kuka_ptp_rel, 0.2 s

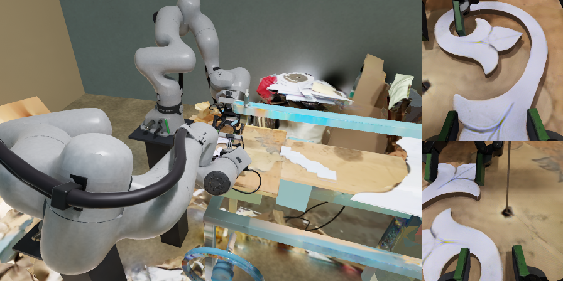R joints 130 -76 -116 -147 0 181 -101, 360 78 15, -9 90 -43, 99 10 0, 39. L joints -70 -60 114 -165 27 150 102, 299 204 14, -2 -81 -59, -100 2 0, 62. Camera 533 -734 652, -25 79 -56, 95 30 0

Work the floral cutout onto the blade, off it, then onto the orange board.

R: GRIP(39.5)
L: GRIP(21.5)
